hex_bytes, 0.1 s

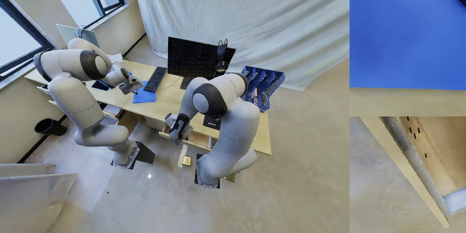R 103 862 240, 54 74 -40, 72 -16 67, 0. L -366 750 656, 34 90 -25, 91 -26 31, 0. Camera 867, 0 88 47, 100 0 0

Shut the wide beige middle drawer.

8DC7777EA6DE8506CEFFF89886C7B288686A8D9FFF
